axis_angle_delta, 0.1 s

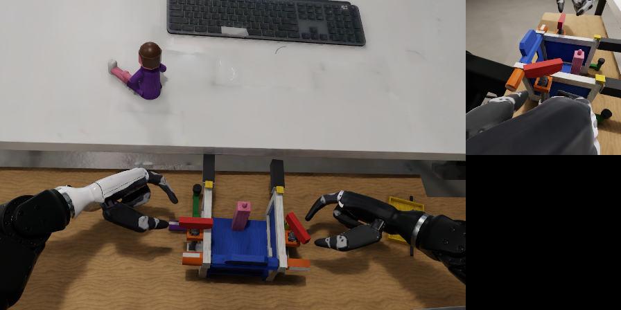R 385 -51 -8, -23 86 -46, 97 25 -1, 36, tips -22 87 168, -23 142 175, -27 102 120, -46 104 116, -64 103 111. L 391 183 11, -22 -85 -47, 97 -25 0, 35, tips -6 88 165, -5 143 176, 7 99 121, 26 105 118, 44 109 116. Camera 8 192 713, 57 -13 -81, -2 -99 14

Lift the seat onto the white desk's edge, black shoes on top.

right position: -0.2 0.1 -0.4; rotation: -0.53 -0.60 -0.60 0.8; gripper: 3.5
left position: -0.3 -0.6 -1.1; rotation: -0.15 -0.32 0.93 0.2; gripper: 3.5; thumb: 0.0 0.1 0.0; middle: 0.0 0.0 0.0; little: 0.0 0.0 0.0
